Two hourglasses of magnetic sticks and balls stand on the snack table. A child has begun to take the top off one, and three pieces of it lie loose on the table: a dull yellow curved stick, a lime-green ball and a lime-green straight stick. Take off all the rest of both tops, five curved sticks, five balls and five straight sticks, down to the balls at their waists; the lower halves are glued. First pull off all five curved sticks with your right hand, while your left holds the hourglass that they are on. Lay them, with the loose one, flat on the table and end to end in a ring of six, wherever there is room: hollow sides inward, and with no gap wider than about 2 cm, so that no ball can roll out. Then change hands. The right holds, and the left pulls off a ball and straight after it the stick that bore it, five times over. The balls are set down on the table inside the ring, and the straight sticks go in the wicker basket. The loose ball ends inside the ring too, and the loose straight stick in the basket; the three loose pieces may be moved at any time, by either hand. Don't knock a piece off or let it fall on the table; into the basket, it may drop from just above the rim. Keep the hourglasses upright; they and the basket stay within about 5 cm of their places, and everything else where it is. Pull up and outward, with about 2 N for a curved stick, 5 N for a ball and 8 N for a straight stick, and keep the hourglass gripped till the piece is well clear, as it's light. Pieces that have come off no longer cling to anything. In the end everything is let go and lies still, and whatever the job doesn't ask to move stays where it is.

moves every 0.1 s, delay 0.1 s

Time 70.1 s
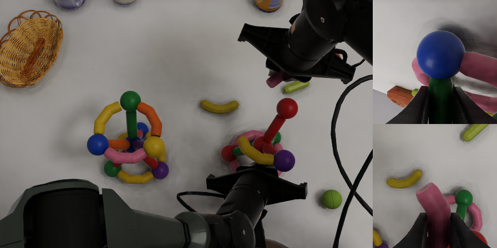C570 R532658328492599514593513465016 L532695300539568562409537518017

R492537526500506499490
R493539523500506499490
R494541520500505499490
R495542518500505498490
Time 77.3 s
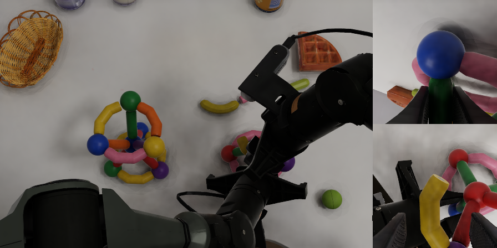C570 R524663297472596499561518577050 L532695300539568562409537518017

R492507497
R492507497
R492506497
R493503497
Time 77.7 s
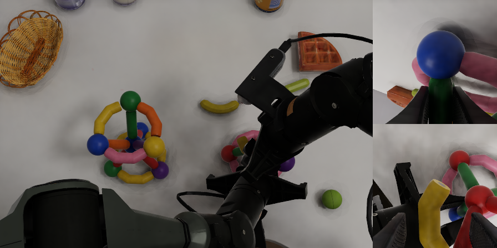C570 R523666297472596500561518577050 L532695300539568562409537518017

R493501497
R494500496
R494500496
R495499496
R495499497
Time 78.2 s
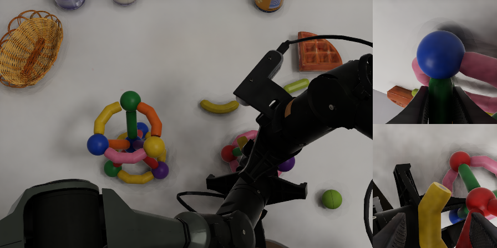C570 R522666297472596499561518577050 L532695300539568562409537518017

R496499498
R497499498
hold
hold
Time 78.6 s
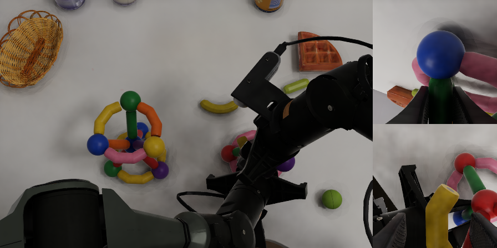C570 R521666296471596499560519578050 L532695300539568562409537518017

hold
hold
R500500501501500501460
R500500501501500501460
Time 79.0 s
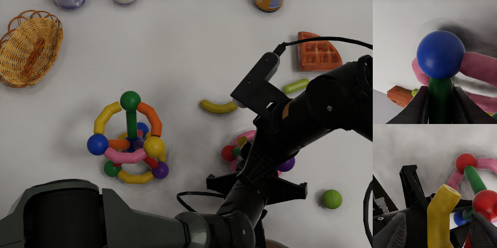C570 R521666296471596499560519578043 L532695300539568562409537518017

R500500500500500500472
R501500500500501500491
R501500500500501500492
R501500500500501500492
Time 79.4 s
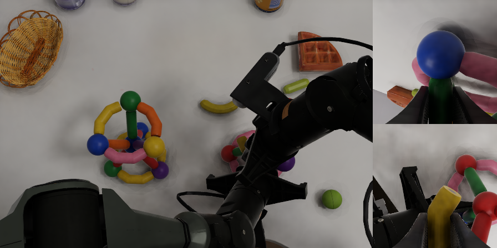C570 R521666296470595499560519578016 L532695300539568562409537518017

R501499500500500500492
R500498500
R500496499
R499495498
R498494497
R497489495
R496485494
R495474492
R494467491
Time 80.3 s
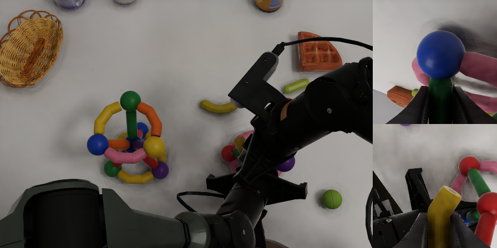C570 R519664295469595499560520577016 L532695300539568562409537518017

R497475493
R500486496
R502494498
R502496500
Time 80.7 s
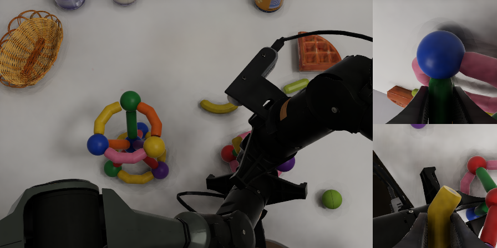C570 R518658293470595498560521577016 L532695300539568562409537518017

R501496500
R501497500
R501498500
hold
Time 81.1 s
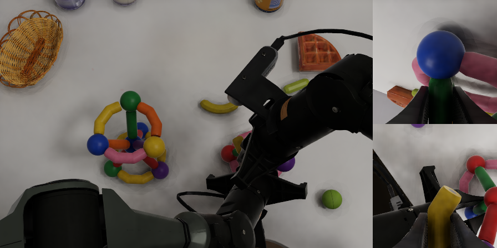C570 R518657293470595499560520578016 L532695300539568562409537518017

hold
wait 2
R496501507500505500490
R492501514499510500490
R486504523499517499490
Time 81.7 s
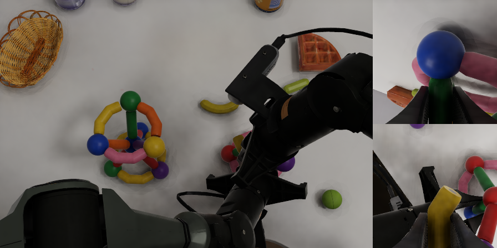C570 R518656294470595500561519577016 L532695300539568562409537518017

R482508530498521499490
R481511535498523499490 L500500500500500500521
R480513537499524499490 L500500500500500500521
R482515538500524499490 L500500500500500500514
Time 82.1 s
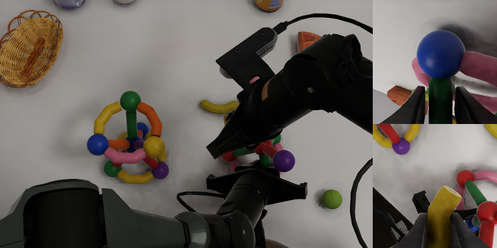C570 R513658302472596504577520561016 L532694300539568562409537518029

R483518538500525499490
R485520538500525500490 L497495495
R486522538501525500490 L494490489
R487524539501525500490 L488482482
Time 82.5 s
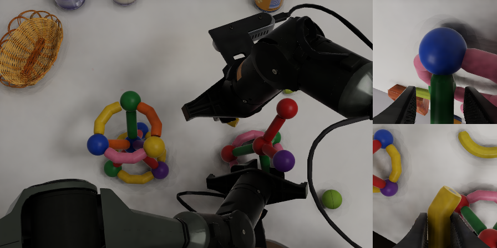C570 R509663314476597510591518538016 L531693300540567562409537517036

R488525540501525500490 L485478474
R489525540501524500490 L480477472500500502500
R491526540502524500490 L475478474499498502500
R491526541502523501490 L467485484498493502500
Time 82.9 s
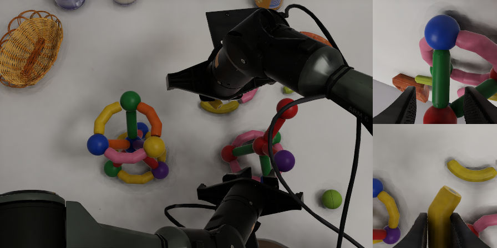C570 R505670325481597517598517513016 L527685293539567563409538516036

R492526542502524501490 L460492492498488502500
R493525542502523501490 L456499498498485502500
R493525541502523501490 L454503501498483502500
R493526541501523501490 L454506501498482502500
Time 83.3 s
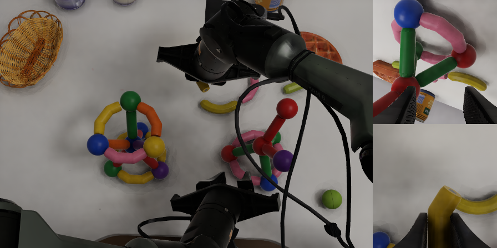C570 R502677337487596523598516488016 L514681292530569566407537504036

R494526540501523501490 L455507500498482502500
R496528538501524500490 L455506498499482501500
R498530536501524500490 L455506497500481501500
R501523523500517499490 L469504497500487501500
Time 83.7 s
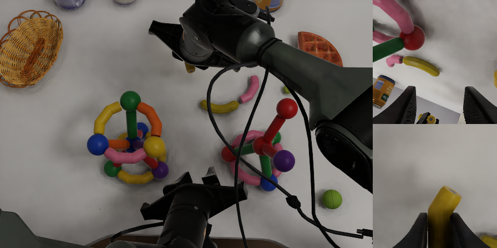C570 R497685350491595529591520464016 L500682292515570570408535485036

R503524519500514499490 L471503496501488501500
R503524517500512499490 L473502495501489501500
R502524517500511499490 L472502495502489501500
R505519512499508499490 L480502497501492501500
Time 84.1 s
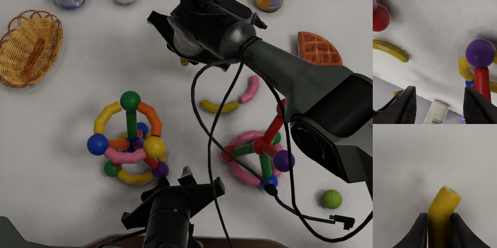C570 R496691356495595531584521451016 L490682292505569572411535472036

R506519507499505499490 L483501497501494500500
R506518504499503499490 L484500496501495500500
R505518503 L484500496502495501500
R505518503 L486500496501495501500
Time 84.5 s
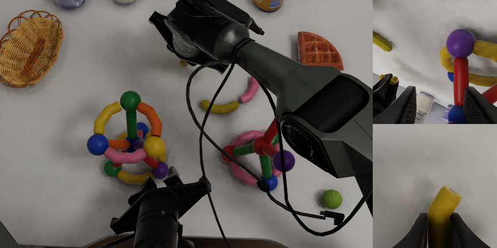C570 R496696357497595530582519446016 L485682291500568573413536466036

R504516504 L487500497501495501500
R504516505 L488500497501496501500
R504515505 L488501497501496501500
R504515504 L488501497501496502500
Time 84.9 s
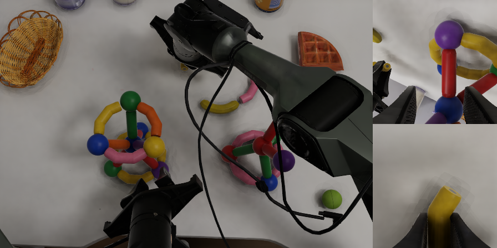C570 R497699357498596529582518445016 L482681291496568574415536462036

R504512504 L491501497501497501500
R505510503 L494501498
R505509503 L496501498
R505509503 L497501498
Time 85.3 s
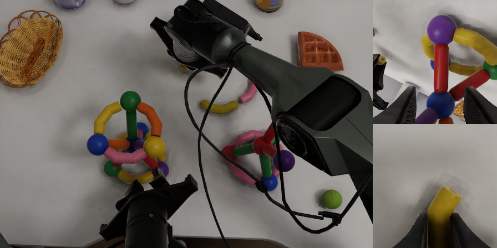C570 R496700358498595530582519445016 L480681291494567574416537460036

R505508503 L497501498
R505508502 L497501499
R504507502 L498501499
R503505501 L498501499
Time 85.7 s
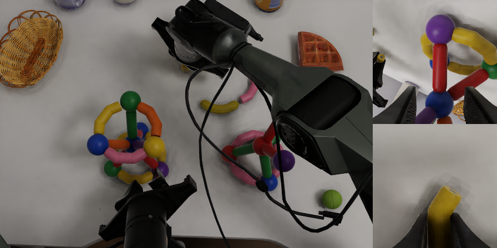C570 R497701358498595530581519445016 L480681290493567574416536460036

R501503500
hold
hold
hold
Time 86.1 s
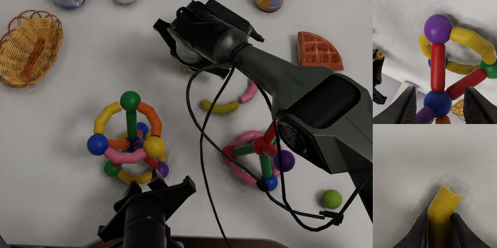C570 R498702358498595530581518445016 L479681290493567574416536460036

R500499500500501500515
R500499500500501500515
R500499500500500500511
hold
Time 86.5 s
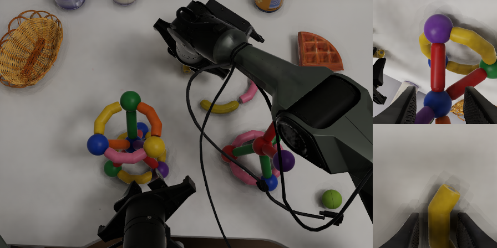C570 R498702358498595530581519444029 L479681290493567574416536460036

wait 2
R500492500 L500502502
R500484499 L500503503
R499472496500498499500 L500505505
R497461493500497499500 L500507507
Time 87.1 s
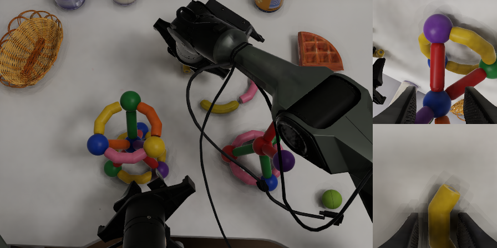C570 R498702358499595530581518445029 L479681290493567574416537459036

R495456487500494499520 L501509509
R492457479500491499520 L502511510
R490461471499488499511 L502513511
R490466467498486498500 L502514512
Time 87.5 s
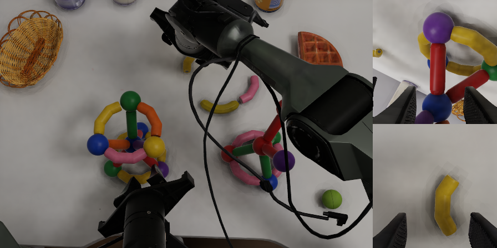C570 R497689356498595531585518450049 L479683293493566575416537459036

R492468465498485498500 L501514512
R493469464499484498500 L501515513
R494469464499484498500 L501514512
R494469464499483498500 L501514512
